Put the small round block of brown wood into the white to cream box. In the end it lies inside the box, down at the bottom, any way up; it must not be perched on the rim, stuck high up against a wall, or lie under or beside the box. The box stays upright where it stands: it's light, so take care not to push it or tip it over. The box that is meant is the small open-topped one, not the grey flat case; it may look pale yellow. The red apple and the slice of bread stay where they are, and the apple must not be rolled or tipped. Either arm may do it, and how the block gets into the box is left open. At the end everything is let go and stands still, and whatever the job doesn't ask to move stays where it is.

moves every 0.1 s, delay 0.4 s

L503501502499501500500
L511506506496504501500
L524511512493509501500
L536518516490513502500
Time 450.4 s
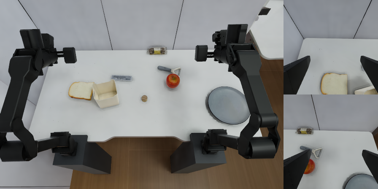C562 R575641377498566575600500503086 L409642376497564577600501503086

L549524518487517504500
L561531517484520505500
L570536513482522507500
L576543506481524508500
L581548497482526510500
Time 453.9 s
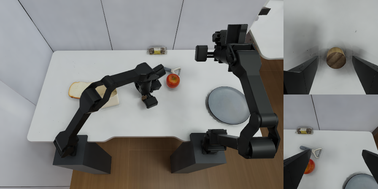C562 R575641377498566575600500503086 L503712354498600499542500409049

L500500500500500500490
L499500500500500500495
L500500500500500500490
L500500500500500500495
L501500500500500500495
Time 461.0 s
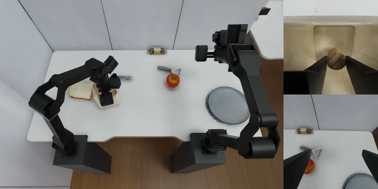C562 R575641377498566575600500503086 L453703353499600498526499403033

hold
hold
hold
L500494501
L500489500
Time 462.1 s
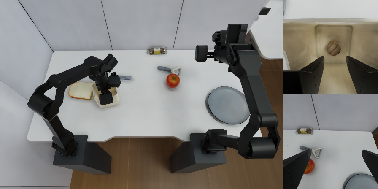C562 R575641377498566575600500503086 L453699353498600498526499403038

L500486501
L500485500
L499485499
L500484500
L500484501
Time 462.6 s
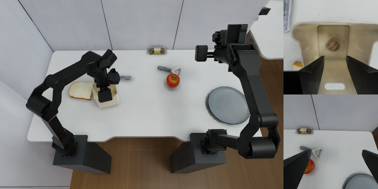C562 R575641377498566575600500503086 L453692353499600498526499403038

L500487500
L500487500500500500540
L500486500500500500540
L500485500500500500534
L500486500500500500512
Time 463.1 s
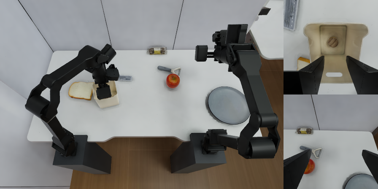C562 R575641377498566575600500503086 L453684354499600499526499403038

L500489500
L500495500
hold
hold
hold
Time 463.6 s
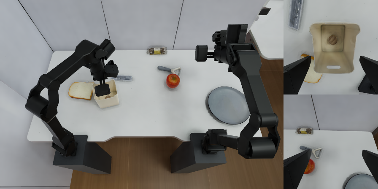C562 R575641377498566575600500503086 L453677354499600499526499403084

hold
hold
hold
hold
hold
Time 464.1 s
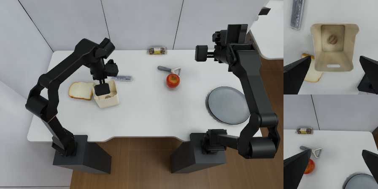C562 R575641377498566575600500503086 L453677354499600499526499403084

hold
hold
hold
hold
hold
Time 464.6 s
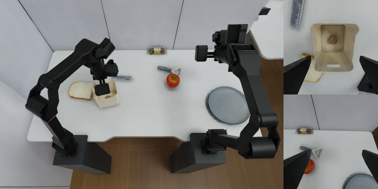C562 R575641377498566575600500503086 L453677354499600499526499403084

done
